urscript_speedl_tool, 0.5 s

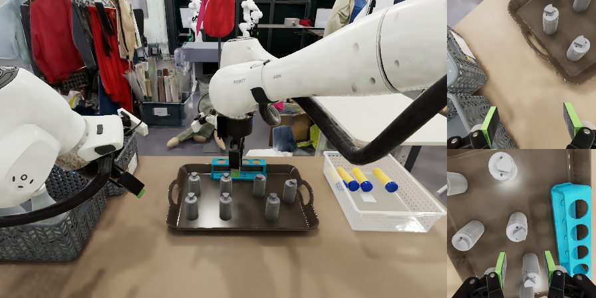R 40 434 631, 0 100 0, 19 0 98, 54. L -225 390 496, 21 85 48, 84 9 -53, 85. Camera 532, 0 51 86, 100 0 0

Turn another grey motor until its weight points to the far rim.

speedl(in_tool([-0.079, 0.017, 0.000, 0.00, 0.00, -0.04]), a=5) # right
rq_move(94) # right
speedl(in_tool([0.000, 0.000, 0.000, 0.00, 0.00, 0.00]), a=5) # left
rq_move(0) # left
